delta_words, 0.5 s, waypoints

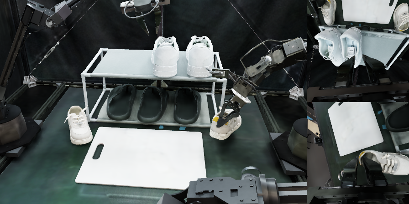R 199 476 742, -57 81 -12, 31 35 88, 10. L -1 256 952, 20 98 8, -98 20 -2, 23. Camera 582, 0 48 88, 100 -1 0

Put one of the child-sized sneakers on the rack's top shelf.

R left 13 up 12 near 18 tipnear 3 cw 1 tipleft 1 close 10 L left 51 down 21 near 34 tipaway 4 cw 13 tipleft 7 open 7
